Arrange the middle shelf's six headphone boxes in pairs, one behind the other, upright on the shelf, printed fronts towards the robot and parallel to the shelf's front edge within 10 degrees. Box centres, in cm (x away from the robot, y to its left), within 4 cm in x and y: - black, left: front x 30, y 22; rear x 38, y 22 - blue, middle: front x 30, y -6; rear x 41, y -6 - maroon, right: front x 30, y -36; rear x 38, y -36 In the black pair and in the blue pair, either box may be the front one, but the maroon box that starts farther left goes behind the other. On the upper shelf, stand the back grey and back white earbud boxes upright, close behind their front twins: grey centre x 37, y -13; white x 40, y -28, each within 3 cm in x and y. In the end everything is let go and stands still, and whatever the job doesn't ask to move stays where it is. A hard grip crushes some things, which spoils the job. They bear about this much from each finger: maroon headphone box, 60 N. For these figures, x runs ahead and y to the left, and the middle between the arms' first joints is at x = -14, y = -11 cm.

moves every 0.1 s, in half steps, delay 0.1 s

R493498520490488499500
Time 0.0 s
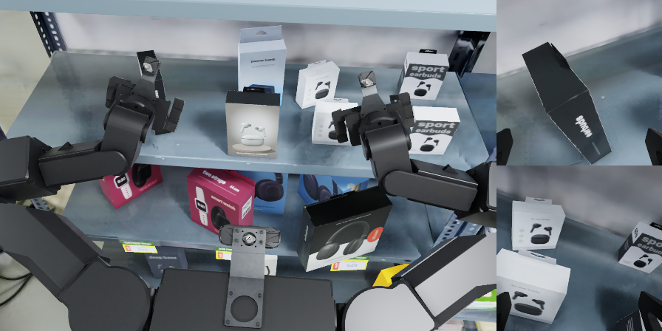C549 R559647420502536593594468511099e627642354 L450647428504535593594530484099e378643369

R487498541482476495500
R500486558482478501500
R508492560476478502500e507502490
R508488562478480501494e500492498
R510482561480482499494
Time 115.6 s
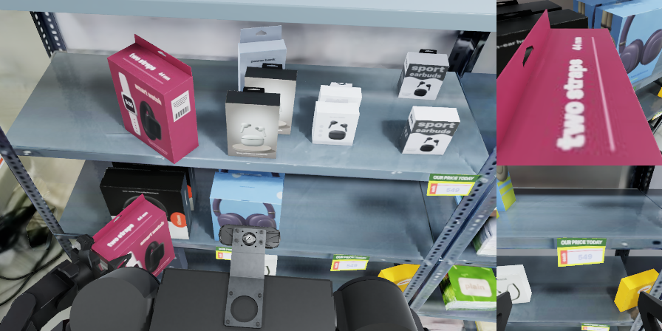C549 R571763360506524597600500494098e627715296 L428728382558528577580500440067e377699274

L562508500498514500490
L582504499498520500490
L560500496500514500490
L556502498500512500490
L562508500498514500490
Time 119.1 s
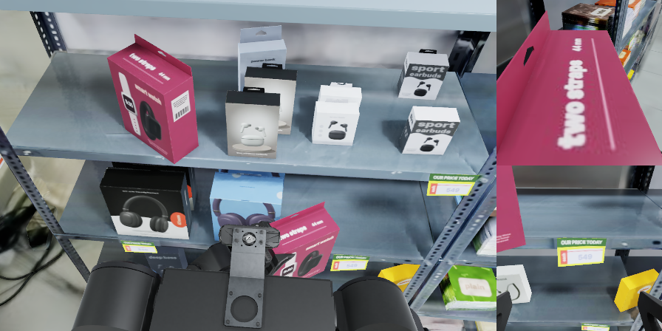C549 R571763360506524597600500494098e627715296 L531728385586529543544501410067e434756328

L568498496
L576504499
L600498493496506496490
L575496489496506496490
L567498506496506498490e543494541
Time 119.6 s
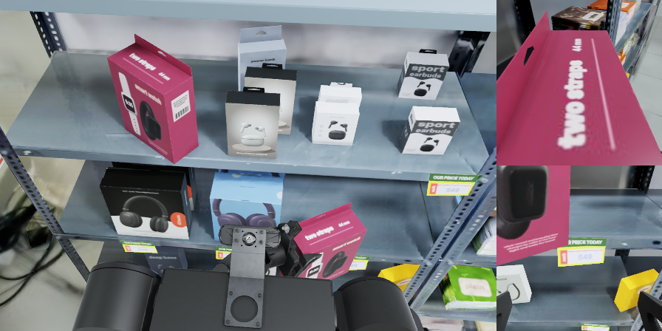C549 R571763360506524597600500494098e627715296 L544727386586529542544501410067e447757334

L573502519e542490557
L586500522500508500490
L582500525498510498490
L573502537498508498490
L568504552498506500490e535470582
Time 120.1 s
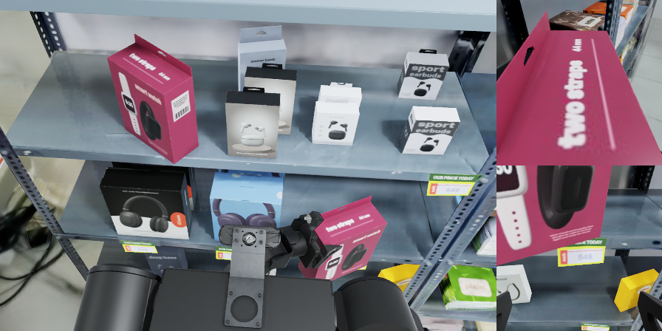C549 R571763360506524597600500494098e627715296 L556728394587529539541502409067e453754345

L550502531496504500490e518474565
L540510533500506504490
L535520542498506500490
L534530564498502504490
L525518544e505472552
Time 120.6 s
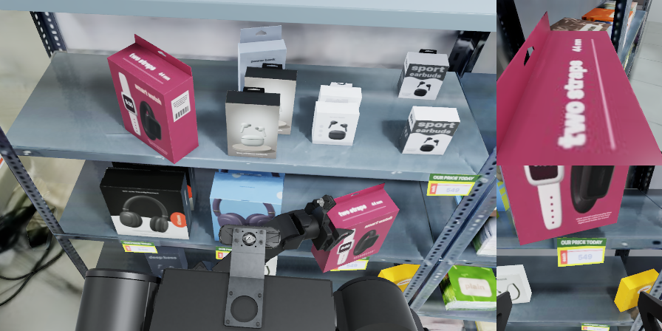C549 R571763360506524597600500494098e627715296 L563730407588528537539501408067e456749359

L522516531e501474546
L522518523502506504490
L512534533496502506490
L506538534496500504490
L506528526e494482526
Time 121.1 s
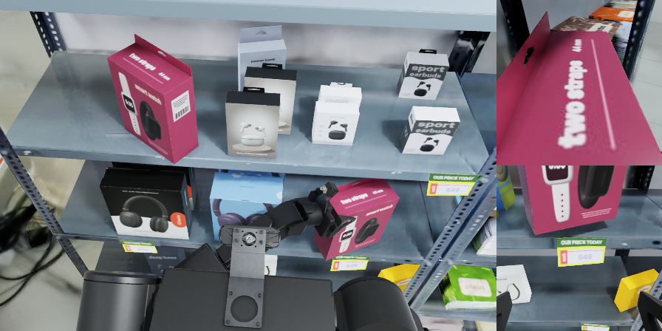C549 R571763360506524597600500494098e627715296 L566732415589527536538500407067e455744368

L507516514e494482526
L508518501500502506490
L511522491
L511528489
L509532491
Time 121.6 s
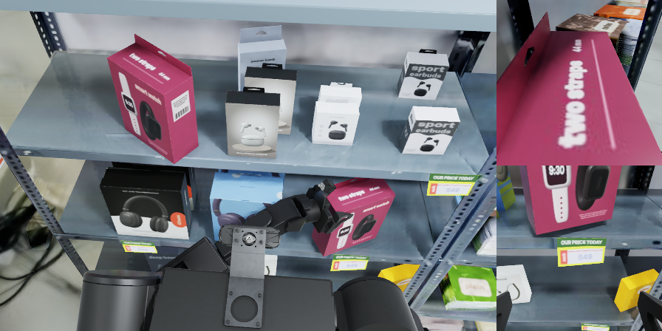C549 R571763360506524597600500494098e627715296 L565733418589527537538500408067e453741371

L509534489e494496506
L507536490e495494508
L507528490498504506490
L508512497
L508508497
